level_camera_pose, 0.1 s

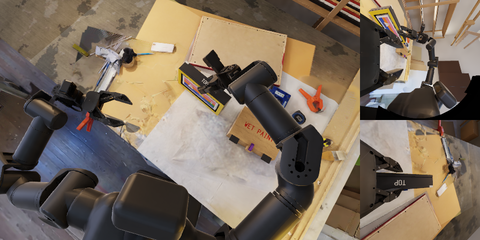R 123 804 417, -37 87 33, 68 1 74, 56. L -183 666 226, 96 3 -28, -28 3 -96, 75. Camera 957, 1 96 29, 100 -1 0
R531701354463587533568501574056 L454666307596503472472503404075

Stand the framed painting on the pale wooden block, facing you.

R531701354463587534568500574015 L454666307596503472472503404076
